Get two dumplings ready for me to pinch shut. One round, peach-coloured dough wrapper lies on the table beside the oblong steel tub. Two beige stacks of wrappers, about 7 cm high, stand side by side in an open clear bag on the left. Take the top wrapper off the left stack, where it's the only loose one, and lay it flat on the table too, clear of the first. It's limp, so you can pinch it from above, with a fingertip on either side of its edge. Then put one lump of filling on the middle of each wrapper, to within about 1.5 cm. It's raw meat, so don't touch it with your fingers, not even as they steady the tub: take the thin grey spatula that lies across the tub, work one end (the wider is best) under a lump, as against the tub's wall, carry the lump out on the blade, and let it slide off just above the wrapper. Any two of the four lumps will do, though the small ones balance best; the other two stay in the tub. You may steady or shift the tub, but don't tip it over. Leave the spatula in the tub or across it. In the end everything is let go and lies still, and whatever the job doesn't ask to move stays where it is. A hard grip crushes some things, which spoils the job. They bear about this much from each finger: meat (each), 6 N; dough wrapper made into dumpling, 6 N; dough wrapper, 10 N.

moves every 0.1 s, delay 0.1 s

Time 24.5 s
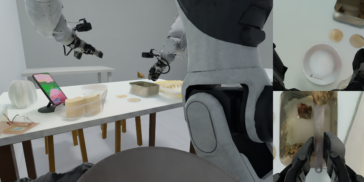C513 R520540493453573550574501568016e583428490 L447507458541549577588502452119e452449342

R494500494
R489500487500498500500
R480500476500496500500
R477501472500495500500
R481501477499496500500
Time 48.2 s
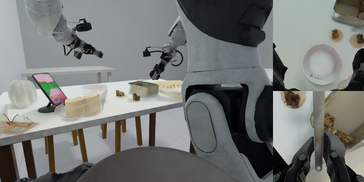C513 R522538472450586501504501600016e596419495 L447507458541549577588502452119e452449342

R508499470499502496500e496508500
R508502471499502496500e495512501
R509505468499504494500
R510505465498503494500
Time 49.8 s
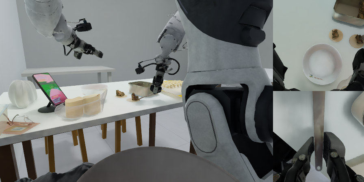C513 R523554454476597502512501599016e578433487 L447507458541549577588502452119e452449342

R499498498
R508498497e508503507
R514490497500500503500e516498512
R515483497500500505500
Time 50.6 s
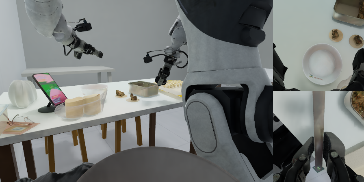C513 R528541454461592502510502599016e589427493 L447507458541549577588502452119e452449342

R489492537502495508500
R488497537501495506500
R489499534501497504500e514499505
R489499534501497504500e515502506
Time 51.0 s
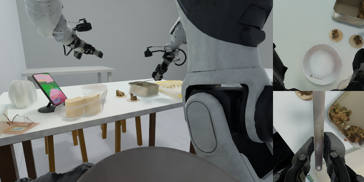C513 R524538466451587499502502600016e597422496 L447507458541549577588502452119e452449342

R487500534500496505500
R489500532501497504500
R490500529501497504500
R490499524500497504500
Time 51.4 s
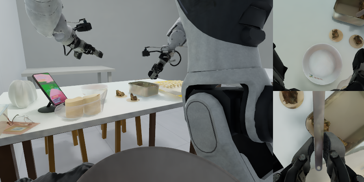C513 R519538478446584496496502600016e601422497 L447507458541549577588502452119e452449342

R492499524501498503500
R494500518501498502500e507506503
R496500512e506507503
R496499508499500502500
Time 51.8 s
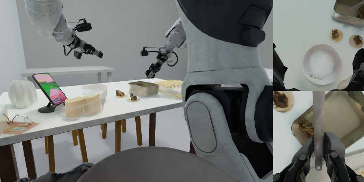C513 R516538486444583495492501600016e603424498 L447507458541549577588502452119e452449342

R495498507499499502500
R495499508500499502500
R496499508
R497500507500499501500
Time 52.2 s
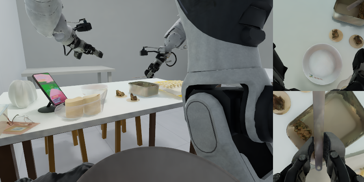C513 R515537488442581493490501600016e604425499 L447507458541549577588502452119e452449342

R497500508
R498500506500500501500
R499500502
hold
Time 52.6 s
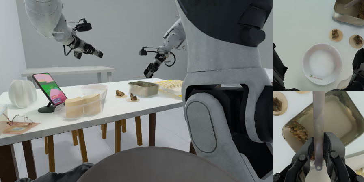C513 R514537491441581493490501599016e604425499 L447507458541549577588502452119e452449342

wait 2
R499500502501496501500
R499502504502491502500
R499504508503486503500
R499506510503483503500
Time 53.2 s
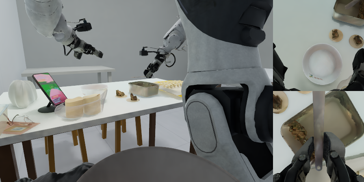C513 R513538491440579488480499598016e604426499 L447507458541549577588502452119e452449342

R498506512504482503500
R498506512504481503500
R498509509504483503500e496515501
R498512509503486503500e496518501
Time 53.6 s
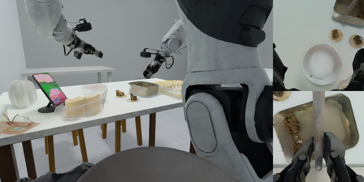C513 R513540495442578476455493589016e602428499 L447507458541549577588502452119e452449342

R498508504501493502500
R498508503
R498508499
R499509498
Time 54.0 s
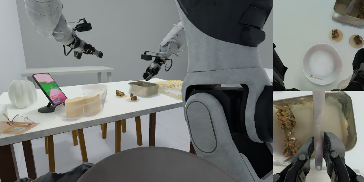C513 R512543497442577473447490584015e601433499 L447507458541549577588502452119e452449342

R499508499
R499508499
R499505499
R499504499
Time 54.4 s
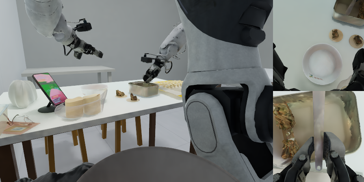C513 R512547497442577472447491584015e600435498 L447507458541549577588502452119e452449342

R499505499
R499504499
R499502499
hold
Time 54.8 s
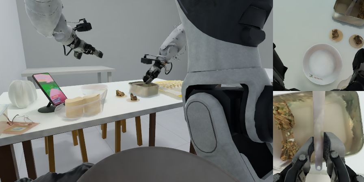C513 R512548496442577472447491584015e599437498 L447507458541549577588502452119e452449342

hold
hold
R499499499500499500514
hold
R499491500500500500509
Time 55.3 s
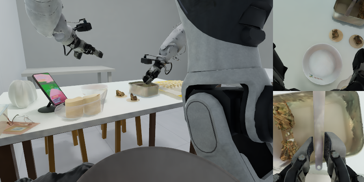C513 R512548496442577472447490584022e600436498 L447507458541549577588502452119e452449342

R500483500
R503469503498502501512
R505460505497504502512
R509451509495508504533
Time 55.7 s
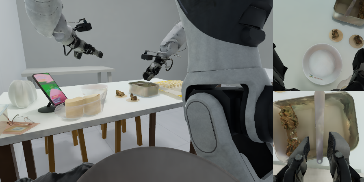C513 R513541497442577472448492585035e603431499 L447507458541549577588502452119e452449342

R512447510493510504526e546477505
R515447512493511504540e550480503
R512446510493511505527
R510456507495508504529
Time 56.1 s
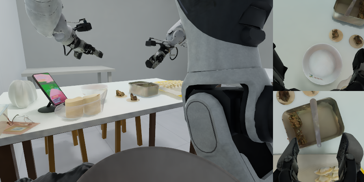C513 R519521501435571474461498592078e618422500 L447507458541549577588502452119e452449342

R507465506497506504516
R504482503498503502509
R501493501e508502500
Re504504501
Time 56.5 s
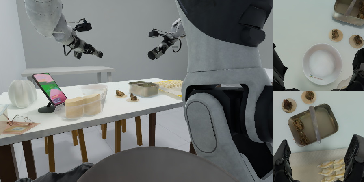C513 R521511503431568476467501595100e627417499 L447507458541549577588502452119e452449342

R499498500
hold
hold
hold
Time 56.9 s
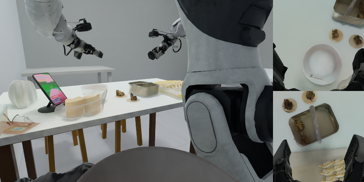C513 R521511502431568475467501595100e627418499 L447507458541549577588502452119e452449342

hold
hold
hold
hold
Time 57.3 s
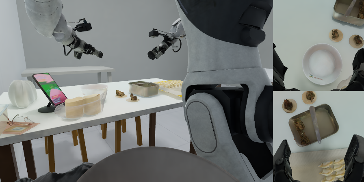C513 R521510503431568475467501595100e628418499 L447507458541549577588502452119e452449342

hold
hold
hold
hold
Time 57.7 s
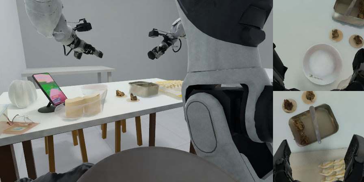C513 R521510503431568475467501595100e628418499 L447507458541549577588502452119e452449342

hold
hold
hold
hold
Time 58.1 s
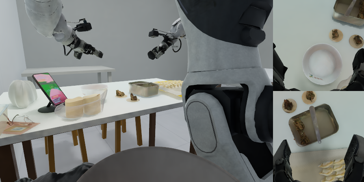C513 R521510503431568475467501595100e628418499 L447507458541549577588502452119e452449342

done
